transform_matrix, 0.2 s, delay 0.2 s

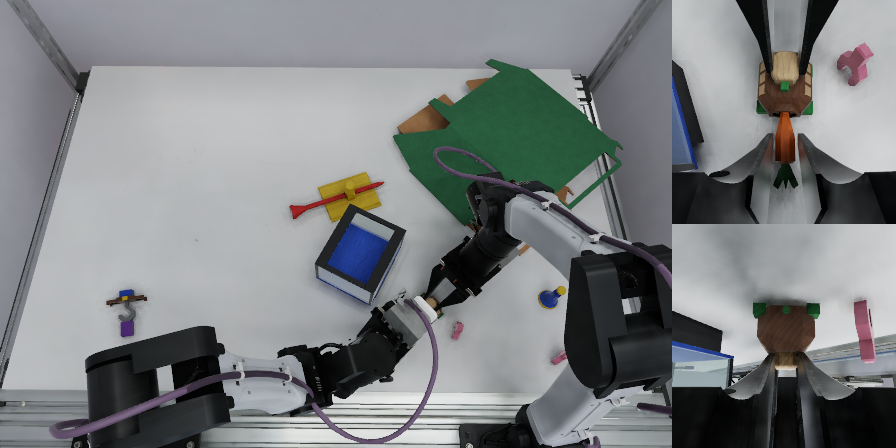R 232 -180 49, -26 32 -91, -77 -63 -1, 20. L 184 -122 30, 59 -68 -45, -76 -65 -1, 16. Camera 1 -7 860, 42 0 -91, 1 -100 0
right matrix: 0.578 -0.774 -0.257 0.232 -0.704 -0.633 0.323 -0.180 -0.412 -0.006 -0.911 0.049; gripper: 0.020
left matrix: 0.288 -0.757 0.586 0.184 -0.341 -0.653 -0.676 -0.122 0.895 -0.006 -0.446 0.030; gripper: 0.016

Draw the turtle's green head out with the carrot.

right matrix: 0.591 -0.763 -0.263 0.231 -0.693 -0.647 0.317 -0.177 -0.412 -0.005 -0.911 0.049; gripper: 0.000
left matrix: 0.289 -0.746 0.600 0.181 -0.323 -0.666 -0.673 -0.118 0.901 0.001 -0.433 0.031; gripper: 0.000
